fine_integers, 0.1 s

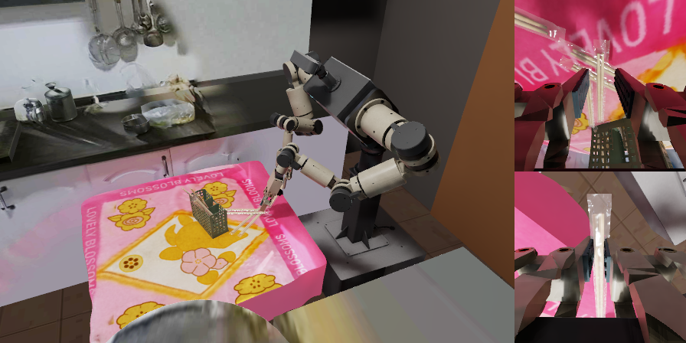R 211 -136 8, 12 13 -98, -72 70 0, 10. L 379 27 51, 34 -14 -93, 37 93 0, 27. Camera 851 1239 1125, -29 -77 -56, -94 35 0
21138,-13639,799,-11598,27439,1027,990,37896,2670,5050,5193,27261,-1006,2740

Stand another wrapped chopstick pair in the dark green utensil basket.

21138,-13642,826,-11585,27437,1035,684,38705,2456,3193,5206,27272,-975,2554
